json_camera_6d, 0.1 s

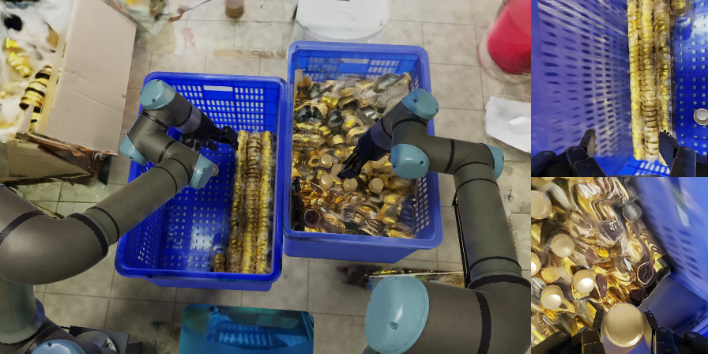R 215 -19 1200, -41 45 79, -43 67 -60, 42. L -116 -88 1272, 46 33 82, -88 6 46, 68. Camera 1550, 0 -33 -94
{"right": {"position": [0.215, -0.019, 1.200], "rotation": [0.804, 0.589, 0.078, -0.432, 0.670, -0.604], "gripper": 0.042}, "left": {"position": [-0.116, -0.088, 1.272], "rotation": [-0.107, 0.940, -0.323, -0.883, 0.059, 0.465], "gripper": 0.068}}

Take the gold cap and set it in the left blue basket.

{"right": {"position": [0.179, -0.037, 1.174], "rotation": [0.775, 0.581, 0.249, -0.315, 0.697, -0.644], "gripper": 0.001}, "left": {"position": [-0.100, -0.091, 1.231], "rotation": [-0.039, 0.935, -0.353, -0.794, 0.185, 0.579], "gripper": 0.068}}
